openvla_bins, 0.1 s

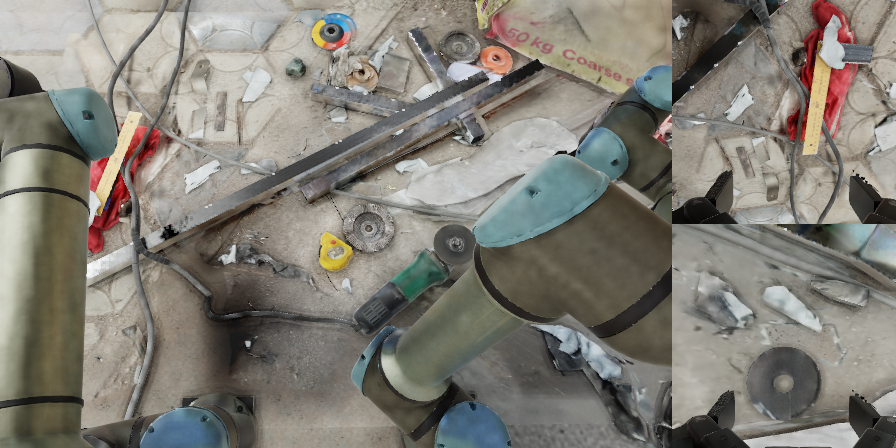R 503 -108 1010, -1 33 94, -98 17 -8, 87. L -422 -174 741, 6 -1 100, -98 -18 5, 88. Camera 974, 1 -33 -94

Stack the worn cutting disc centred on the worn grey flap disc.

129 129 130 128 128 128 255 128 128 128 128 128 128 254
